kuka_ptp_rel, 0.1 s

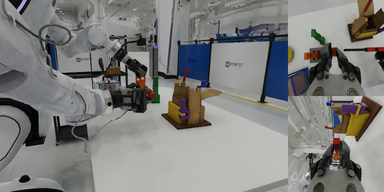R joints -73 -46 16 -99 22 -30 -56, 398 -146 113, 98 19 1, 2 -1 -100, 18. L joints 50 -59 -25 -115 58 52 -54, 450 51 162, 74 -22 -63, -26 -96 3, 8. Camera 161 -746 267, 33 91 -24, 94 -34 0

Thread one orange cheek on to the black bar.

R: GRIP(0.0)
L: PTP_REL {A1 0.51, A2 -0.28, A3 -0.08, A4 0.60, A5 -0.03, A6 -0.26, A7 0.77}
L: GRIP(0.0)
